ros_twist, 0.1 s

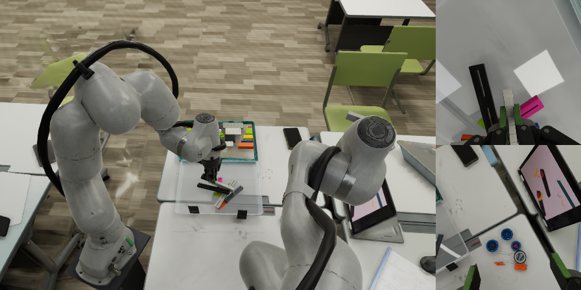R 345 -353 395, 47 3 -88, 1 -100 -2, 88. L 388 73 48, -1 -8 -100, 99 -12 0, 10. Camera -315 -249 1109, 62 27 -74, 39 -92 0

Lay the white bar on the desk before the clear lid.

right_twist: {linear: {x: 0.000, y: 0.000, z: 0.000}, angular: {x: 0.00, y: 0.00, z: 0.00}}
right_gripper: {position: 0.088}
left_twist: {linear: {x: -0.001, y: 0.000, z: 0.024}, angular: {x: 0.00, y: 0.00, z: 0.00}}
left_gripper: {position: 0.000}
